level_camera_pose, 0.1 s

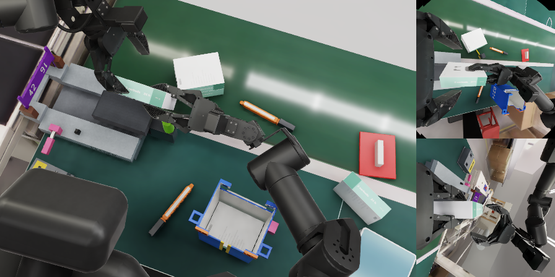R -131 965 451, -93 6 36, 31 -39 87, 36. L -155 928 478, 41 87 -27, -35 -12 -93, 108. Camera 1200, 0 94 34, 100 0 0
R467741363407506536531461587036 L461732370541587473465488407108

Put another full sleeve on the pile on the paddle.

R467740364406506534531476592031 L460732371545588487467503406108
